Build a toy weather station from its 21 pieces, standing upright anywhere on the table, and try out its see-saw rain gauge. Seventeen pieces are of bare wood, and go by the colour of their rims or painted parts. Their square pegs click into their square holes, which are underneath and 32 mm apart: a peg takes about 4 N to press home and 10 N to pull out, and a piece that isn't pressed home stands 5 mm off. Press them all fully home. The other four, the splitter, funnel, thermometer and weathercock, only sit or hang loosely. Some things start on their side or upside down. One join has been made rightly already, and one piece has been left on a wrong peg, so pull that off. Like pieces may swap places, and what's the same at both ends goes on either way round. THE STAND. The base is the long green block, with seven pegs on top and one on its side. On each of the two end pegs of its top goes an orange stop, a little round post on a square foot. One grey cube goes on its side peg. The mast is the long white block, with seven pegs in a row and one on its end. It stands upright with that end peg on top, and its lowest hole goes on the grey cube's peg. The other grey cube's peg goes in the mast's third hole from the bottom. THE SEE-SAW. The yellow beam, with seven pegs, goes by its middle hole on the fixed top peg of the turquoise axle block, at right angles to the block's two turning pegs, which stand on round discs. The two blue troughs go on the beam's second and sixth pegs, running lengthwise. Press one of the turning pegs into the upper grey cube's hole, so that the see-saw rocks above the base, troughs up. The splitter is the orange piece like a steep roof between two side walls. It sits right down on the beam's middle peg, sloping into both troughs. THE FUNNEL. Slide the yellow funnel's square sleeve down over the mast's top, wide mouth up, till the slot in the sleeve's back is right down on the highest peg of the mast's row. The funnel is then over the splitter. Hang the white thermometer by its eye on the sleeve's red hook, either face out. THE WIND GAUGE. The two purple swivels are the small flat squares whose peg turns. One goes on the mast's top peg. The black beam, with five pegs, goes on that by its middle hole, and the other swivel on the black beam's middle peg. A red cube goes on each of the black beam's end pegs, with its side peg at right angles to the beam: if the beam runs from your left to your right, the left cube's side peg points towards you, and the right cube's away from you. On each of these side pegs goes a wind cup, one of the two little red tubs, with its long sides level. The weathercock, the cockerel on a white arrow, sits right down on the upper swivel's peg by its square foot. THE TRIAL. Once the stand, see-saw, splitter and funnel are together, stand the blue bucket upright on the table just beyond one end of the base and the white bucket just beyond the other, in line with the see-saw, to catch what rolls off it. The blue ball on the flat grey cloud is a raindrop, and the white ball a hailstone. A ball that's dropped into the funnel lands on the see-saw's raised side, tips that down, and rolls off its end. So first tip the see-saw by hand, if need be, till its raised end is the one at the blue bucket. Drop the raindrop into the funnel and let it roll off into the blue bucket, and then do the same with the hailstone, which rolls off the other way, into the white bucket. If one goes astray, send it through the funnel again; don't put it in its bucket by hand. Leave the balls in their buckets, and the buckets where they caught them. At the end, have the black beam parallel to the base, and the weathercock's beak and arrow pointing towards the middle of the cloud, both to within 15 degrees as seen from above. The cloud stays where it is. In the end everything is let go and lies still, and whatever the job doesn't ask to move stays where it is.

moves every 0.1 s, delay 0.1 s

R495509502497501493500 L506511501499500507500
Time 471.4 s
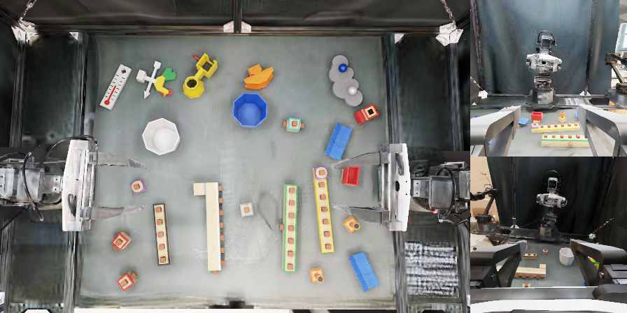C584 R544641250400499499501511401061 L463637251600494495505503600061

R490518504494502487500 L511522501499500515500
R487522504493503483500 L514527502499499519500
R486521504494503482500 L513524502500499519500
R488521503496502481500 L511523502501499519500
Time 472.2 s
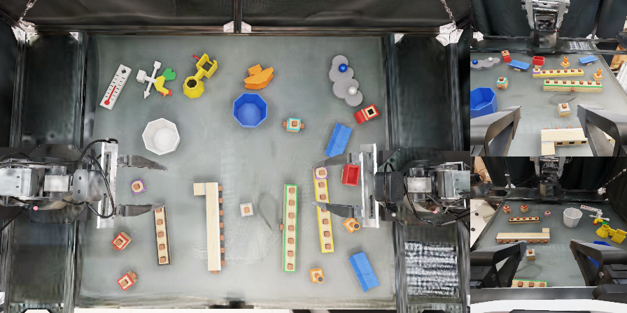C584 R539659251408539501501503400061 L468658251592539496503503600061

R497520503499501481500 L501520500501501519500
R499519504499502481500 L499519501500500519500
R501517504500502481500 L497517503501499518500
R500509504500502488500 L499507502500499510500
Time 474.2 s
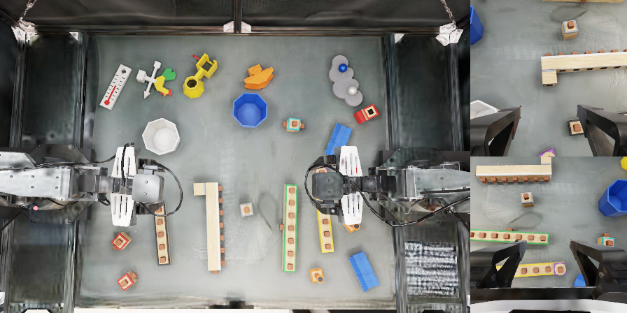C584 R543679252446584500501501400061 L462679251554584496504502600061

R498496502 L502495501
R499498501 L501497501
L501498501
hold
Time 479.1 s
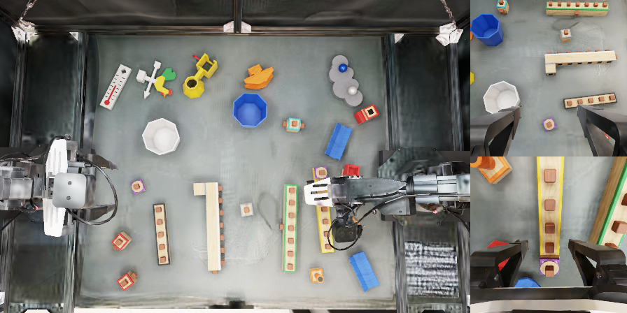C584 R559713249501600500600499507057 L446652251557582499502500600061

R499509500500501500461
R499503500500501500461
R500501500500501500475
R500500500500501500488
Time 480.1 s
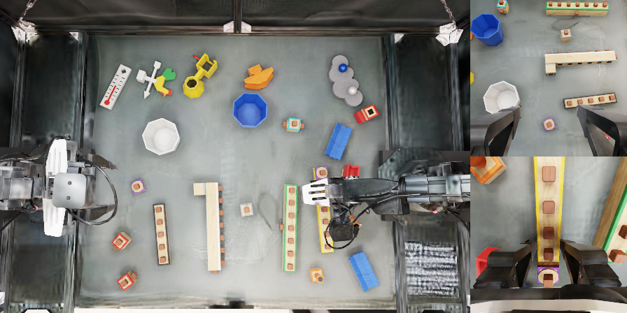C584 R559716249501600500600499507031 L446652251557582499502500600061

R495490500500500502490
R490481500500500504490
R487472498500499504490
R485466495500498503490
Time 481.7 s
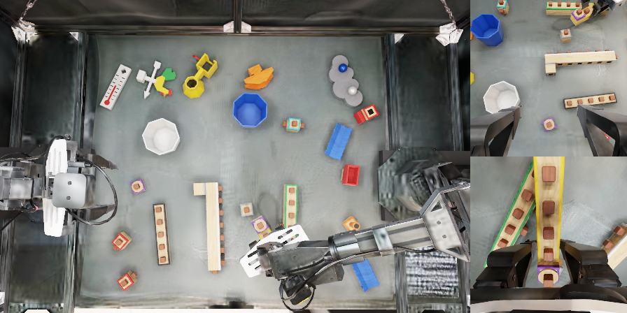C584 R520703217503600500586497551031 L446652251557582499502500600061

R475516484499493503490
R482516489499495503490
R488511494499497503490
R491507496499498503490
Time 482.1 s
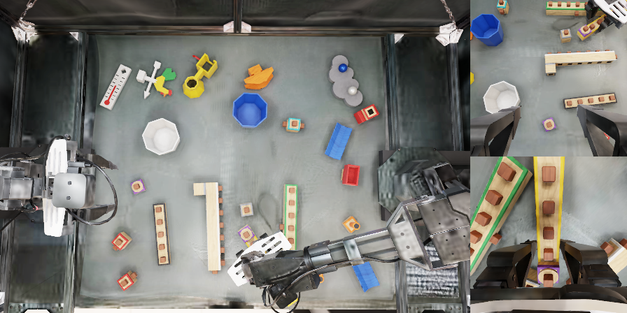C584 R514712212503600501582497557031 L446652251557582499502500600061

R492499497499499504490
R493495497499499503490
R495493498
R496493498
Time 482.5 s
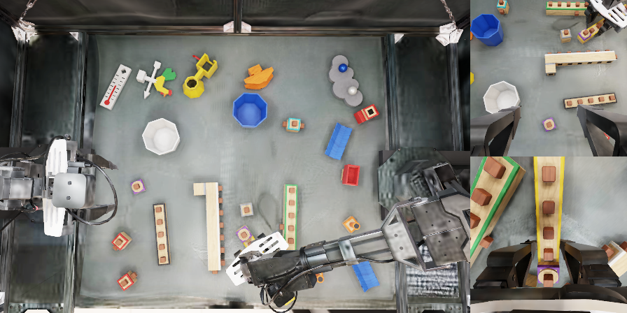C584 R513714212502600500582498557031 L446652251557582499502500600061

R495493498
R495493498
R495493498
R496493498
R497494498
R498495500
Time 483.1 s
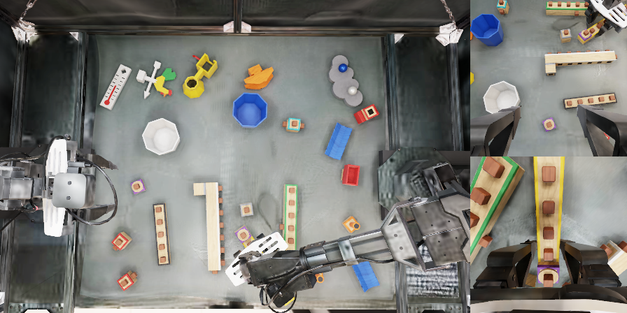C584 R513714212502600500582499557031 L446652251557582499502500600061

R498495500
R499496500
R499498500
hold
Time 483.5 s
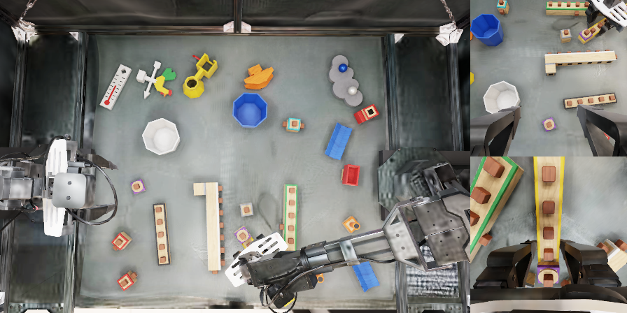C584 R512713212501600500582500557031 L446652251557582499502500600061

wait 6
R502506502
R505511503501501498490
R505513504
R505514504
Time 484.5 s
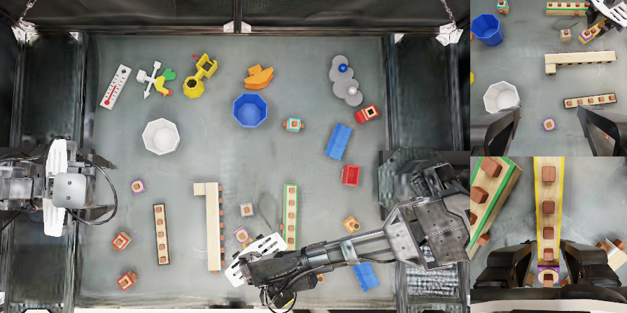C584 R512713211500600499582501557031 L446652251557582499502500600061

R506517504502501498490
R506518504502501498490
R502513503
R499508500501501499490
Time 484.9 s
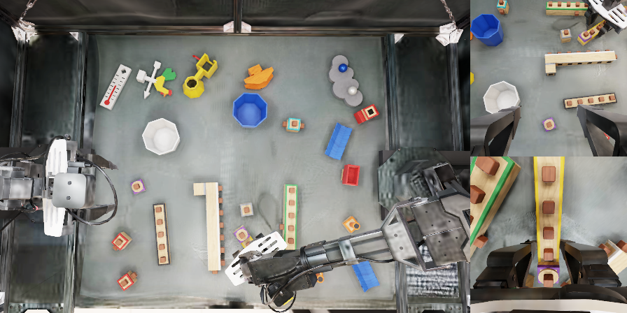C584 R512715212499600500582501558031 L446652251557582499502500600061

R500506500
R499505501
R500506501
R500506501
R500506501
R501506501
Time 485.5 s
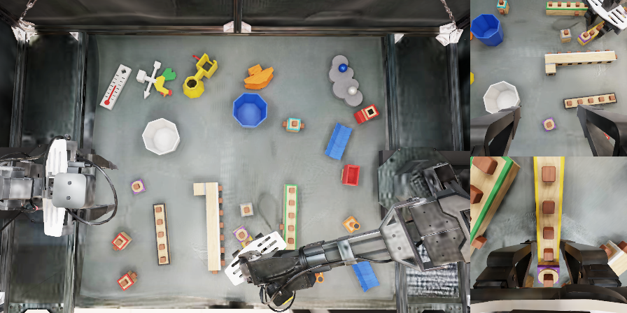C584 R512715212499600500582500557031 L446652251557582499502500600061

R501505501
R500502500
hold
hold
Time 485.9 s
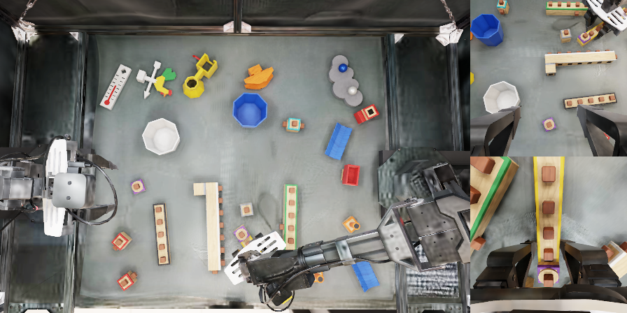C584 R512716212500600500582500557031 L446652251557582499502500600061

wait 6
R501502500
L502508499498497502494
L505516498496495505494
L511516495493492505500
L515514494490489504500
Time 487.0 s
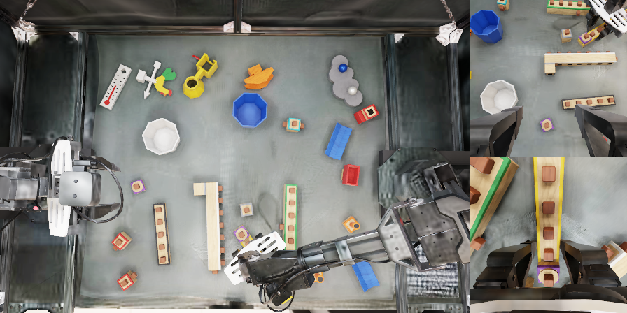C584 R512716212500600501582500557031 L447654251555583499498503600056

L520516491486485505500
L523518490483481505500
L527520489481477506500
L530520488480475506500
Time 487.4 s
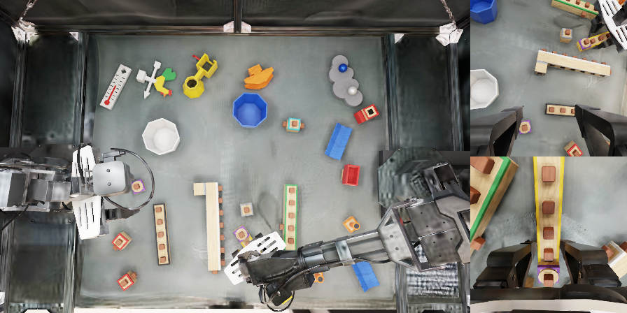C584 R512716212500600501582500557031 L454660247550586494477520595056

R501502500 L531522488480475508500
L531522487481475508500
R501502500 L531523488481474509500
L531523488482473509500
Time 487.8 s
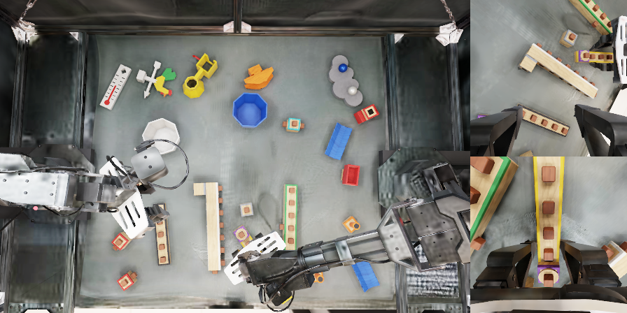C584 R512716212500600501582500557031 L465669242543589489445536575056

L531522488483473510500
L531522487483473510500
R501502500 L530522487484473510500
L530522487484473510500
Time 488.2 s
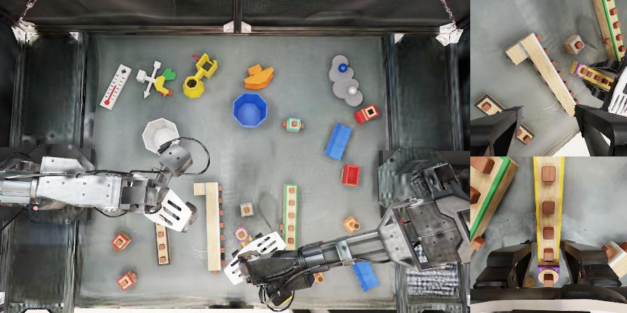C584 R512716212500600501582500557031 L476678237536592483418539542056

R501502500 L530521487485473511500
L529521487486473512500
L529519487487472512500
L528519486487472512500
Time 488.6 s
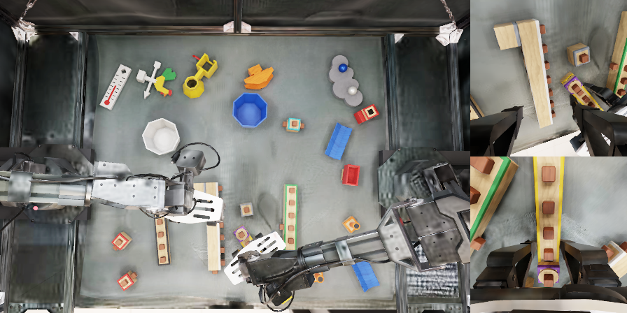C584 R512716212500600501582500557031 L486687233529593479405530503056

L527518486488473511500
L525517486489475511500
L522514486490478510500
L519512487492481509500
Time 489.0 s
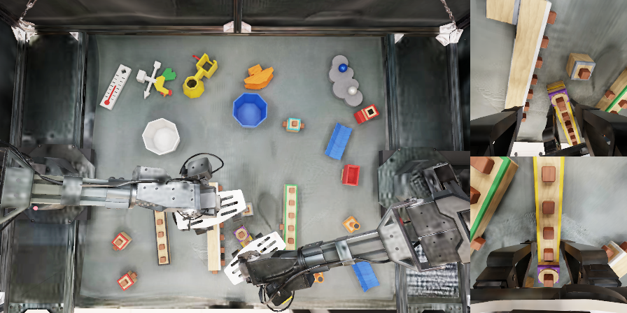C584 R512716212500600501582500557031 L496696229522594475407513466056

L516508489493484508500
R501502500 L513506490494486506500
L509506491496492504500
R501502500 L505507492498497501500
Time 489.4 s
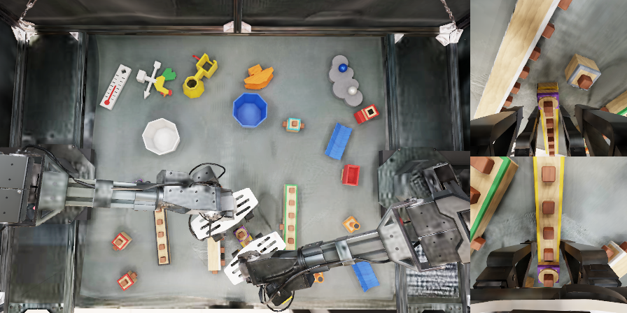C584 R512716212500600501582500557031 L502702226518594473415501447056

L502502494
L500496496
L499493497
R501502500 L498493497
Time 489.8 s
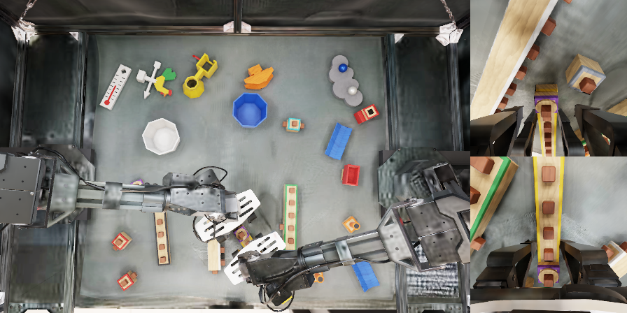C584 R512716212500600501582500557031 L504705225518594472416500445056

L499493497
L499494498
L499494499
L500495500
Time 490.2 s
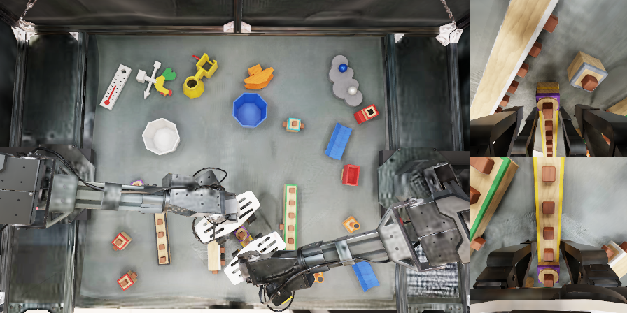C584 R512716212500600501582500557031 L503704224518594472416500445056

L500498500
R501502500
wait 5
L498510498500500501500
L496521495500499502500
L499528492
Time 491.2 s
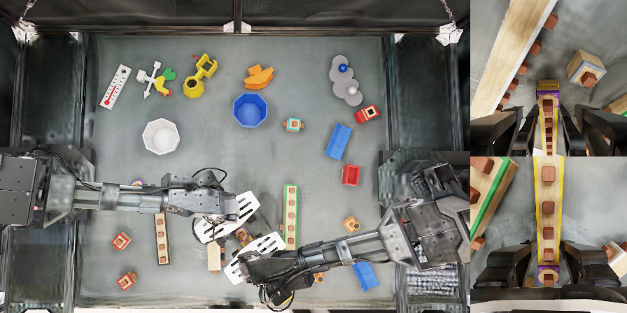C584 R512716212500600501582500557031 L503704224519594472416500445056

L503533491
L505527493
L506520495500500500500
L506511497500500499461
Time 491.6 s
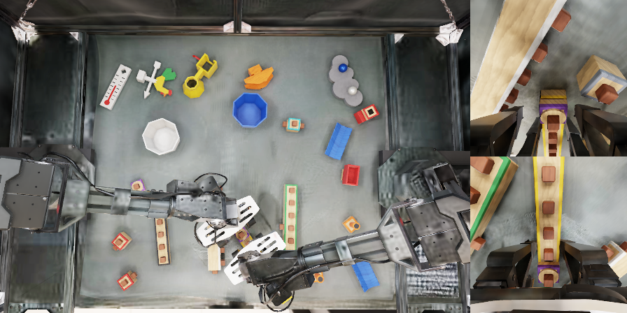C584 R512716212500600501582500557031 L504711221518594472417499445056

L504507499500500500461
R501502500 L502506499500500501476
R502502501 L501506499500500501488
R502502501 L501506499500500501488
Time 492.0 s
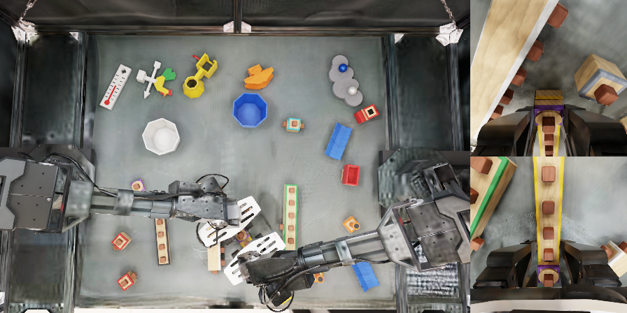C584 R511716212499600501582500557031 L505712221519594472417500444030

R502502501 L501506499500500501488
R502502501 L500506499
R501501501 L500506499
R501501501 L500506499
R501501501 L500506499
R502502501 L501505499
L501505499
R501501501 L501505499
R501501501 L500505499
R502502501 L500505499
L501505499
R501501501 L500505499
R501501501 L500505499
R501501501 L500505499
R508508502500500497490 L500505499
R514515504501500495490 L500505499
R517519505501500493490 L505496496498499498490
R520522505501501492490 L510486493496498496490
R519522505501501492490 L512482491495497495490
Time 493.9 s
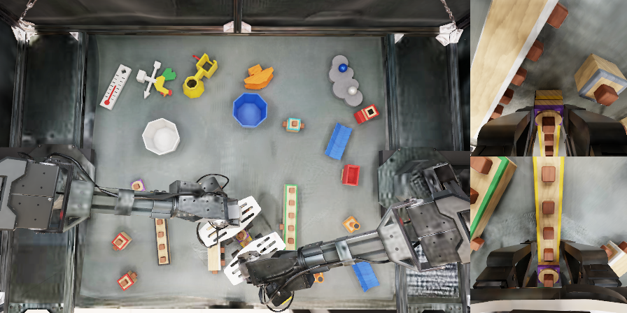C584 R511716212499600500582500557031 L505712221518594471417499444030

R520522504501501492490 L514477490494496494490
R519522505501500493490 L514476489495497494490
R518522506502500493490 L514474490496497493490
R518522507502501493490 L514472491496497493490
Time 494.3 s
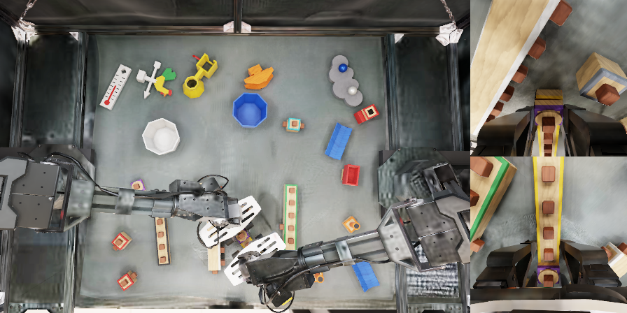C584 R511716211500600499582500557031 L505712220519593470418498443030

R518521507502500493490 L513472490496498493490
R518521506502500493490 L514472491496498493490
R518521507502500493490 L514472491496498493490
R518522507502500493490 L514472490496498493490
R518521507502501493490 L514472490496498493490
R518522507502501493490 L514472490496498493490
R518522507502500493490 L513474491497498493490
R516520507503500493490 L502496498
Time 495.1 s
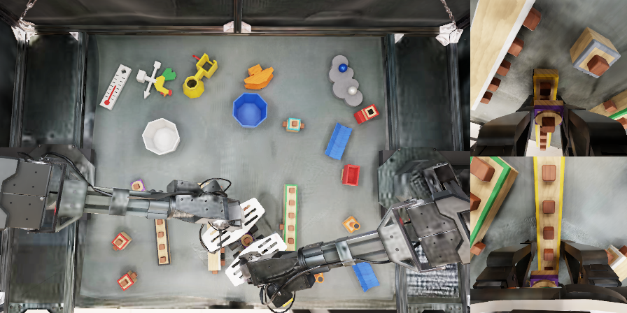C584 R512717210501600499583500556031 L509705218525591466420500441030

R516520508503500493490 L497506502
R515520509502500494490 L497506502
R515520508502500494490 L497506502
R515520509502500494490 L496506502
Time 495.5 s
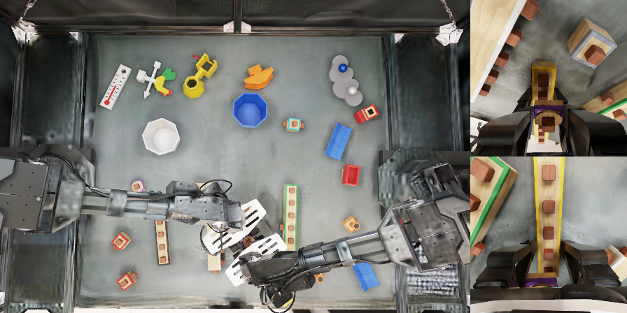C584 R512717210501600499583500556031 L510704217527590466420501440030

R515520508503500493490 L497504501
R515520508503500493490 L497504501
R515519508502500494490 L497505501
R515520508502500494490 L497504501
R515520508502500494490 L497504501
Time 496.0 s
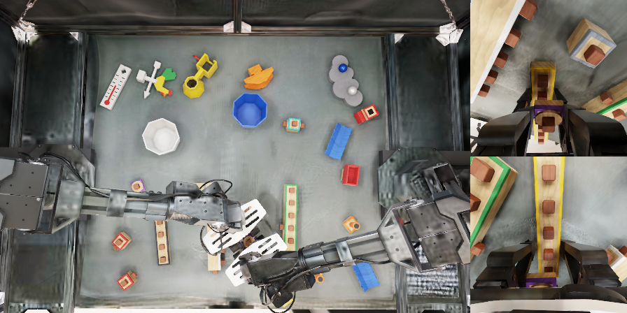C584 R512717210501600499583500556031 L510704217527590467420502441030

R515520508503500493490 L498503502
R515520508503500493490 L498503502
R515520508502500494490 L499502503
R515520508502500494490 L500501502
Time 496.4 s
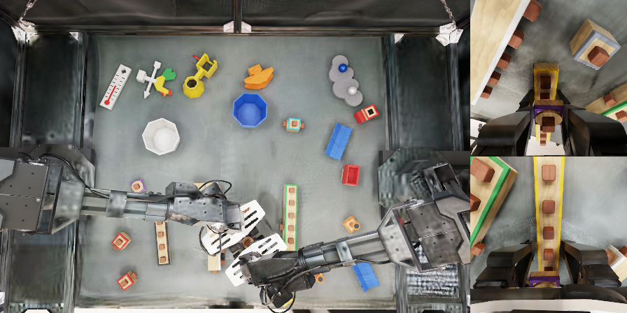C584 R512717210501600499583500556031 L509704217526591467419501441030

R515520508502500494490 L500501502
R515520508503500493490 L500501502
R515520508503500493490 L500501502
R515519508502500494490
R515519508502500494490
R515520508502500494490
R515520508503500493490
R500500500500500500490 L500500500
hold
R501501502
R502502502
R502502502500500499525 L491502501501502501490
R502502502500500499525 L481505501501504502490
R500491502500500500518 L471501501501507502490
R500482502500500501500 L466494500502509500490
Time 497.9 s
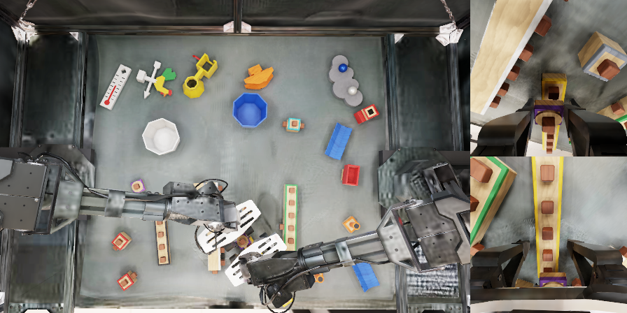C584 R512717210501600499583500556053 L504706217522592467417500444030

R500470502 L457489500502513499490
R498459501 L449488499502515499490
R501453504499501503500 L439490499502517501490
R503449505499502504500 L432492499502519501490
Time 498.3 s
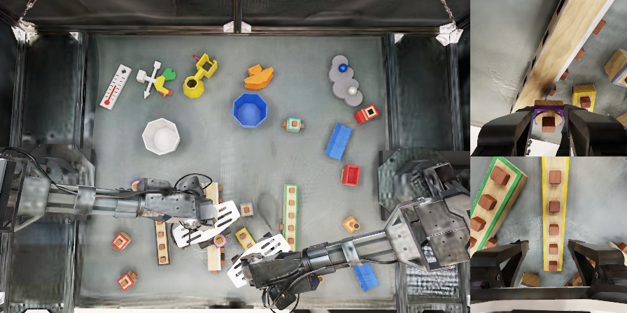C584 R514711211503600500583498556055 L489704219517593467410501457030

R508440509498504506500 L432495498501519502490
R512434514497507508500 L436496498501517502490
R518430520497511509500 L445499499501514502490
R522429523496514509500 L452500498501513502490
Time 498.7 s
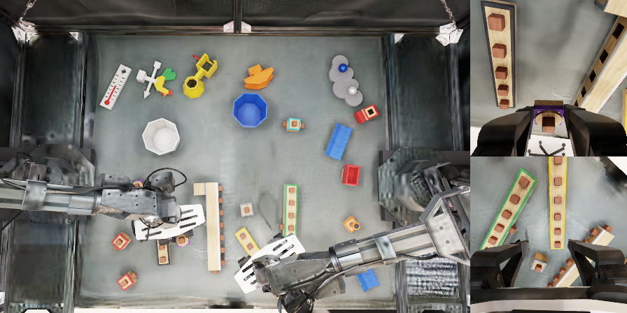C584 R518692214497600498586504552055 L467701220509593465403501477030

R525429525496518510500 L464509500500510502490
R528432526495521510500 L474517501500507502490
R530436527494525511500 L484520502500503501490
R530441528493528511500 L491518502
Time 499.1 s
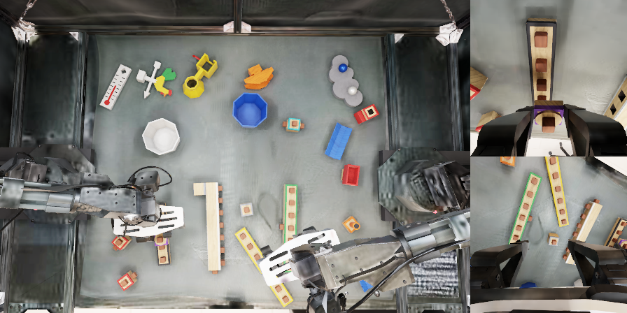C584 R527669221485599494594516530055 L455703220504593465401500488030

R529452527492530510500 L495513501
R528462525492531508500 L496508501
R525470524491531507500 L497506500
R523476522491531507500 L497506501
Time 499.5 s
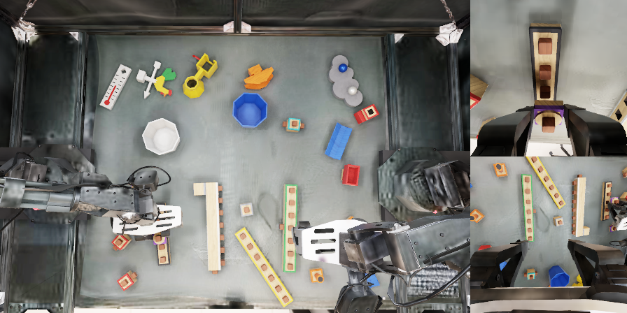C584 R537652230472596493596528492055 L454706221505593465401501488030

R521482522490531507500 L497505500
R520487520489530506500 L498505501
R518491519488530506500 L498504501
R517494518488530506500 L499502500
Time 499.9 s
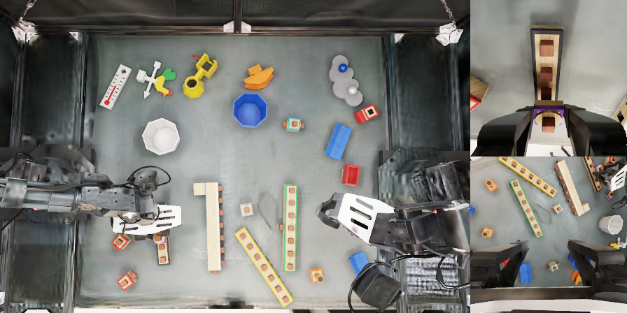C584 R545646237462592494583531453055 L454706221504593465401500488030

R516497517488530505500
R516500516487530505500
R515503517487530505500
R514505516486530506500
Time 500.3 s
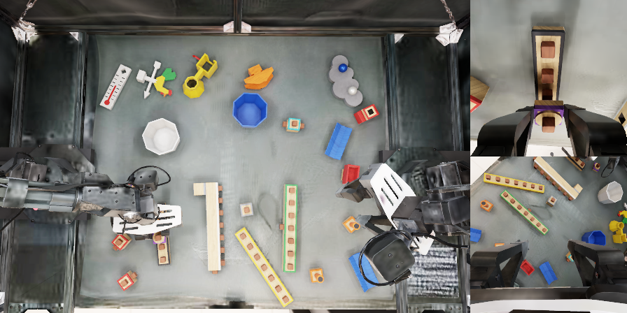C584 R552645242454589495557525422055 L454707221504593465401500488030

R512507515486527505500
R511508513487526505500
R509510512488523504500
R508511510489520503500
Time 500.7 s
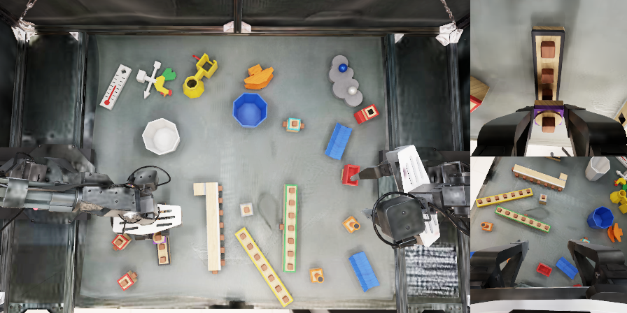C584 R557647247447585497526512404055 L454707221504593465401500488030

R506512510490517503500
R504511508492515503500
R502510506494512502500
R501509505495508501500
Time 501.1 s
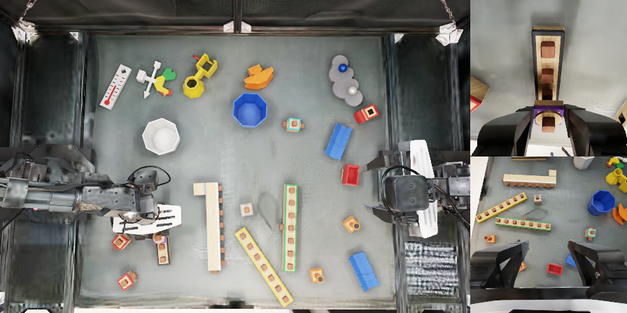C584 R560650249443582498506501400055 L454707221504593465401500488030

R499505504498505501500
R498503503499503500500
R498501501
R498501501
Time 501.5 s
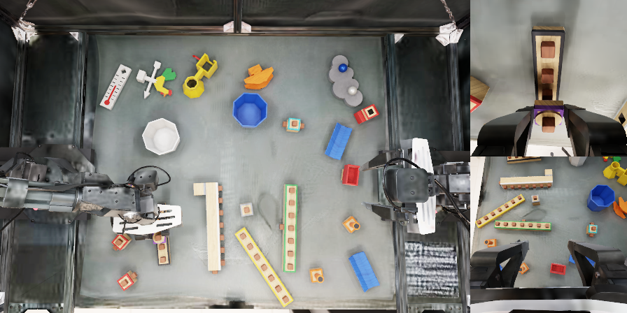C584 R561652250442582498500498400055 L454707221504593465401500488030

R498501501
R497502501
R497502501
R498502501
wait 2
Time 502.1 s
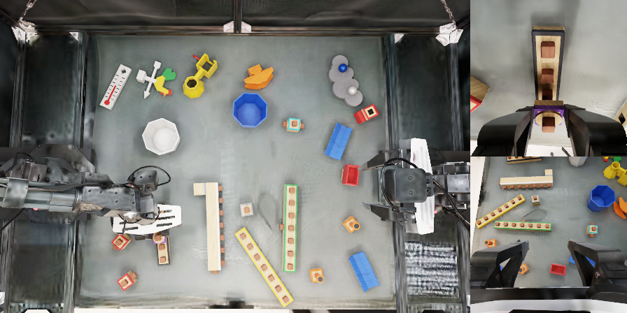C584 R560652250442582498500498400055 L454707221504593465401500488030

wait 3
L499502501
L499503501501500501490
L499504501
L499504501
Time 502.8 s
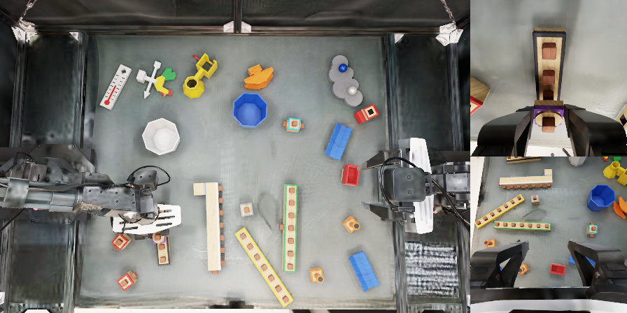C584 R560652251443582499500498400055 L453707221503594465401499489030

L500504501
L500504501
L500502500
hold
